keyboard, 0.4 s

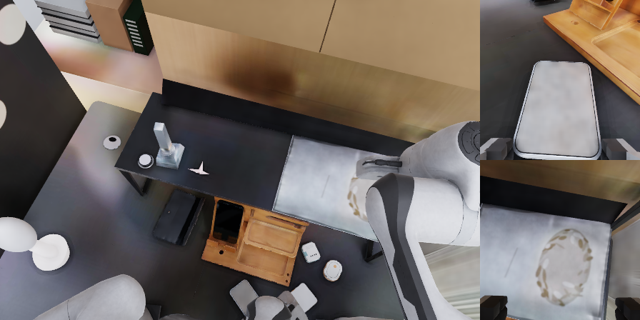R 344 700 296, 2 97 23, 100 0 -10, 78. L 62 1108 52, -39 80 46, 77 1 64, 62. Camera 1133, 1 90 43, 100 -1 0

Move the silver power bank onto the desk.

L> x7
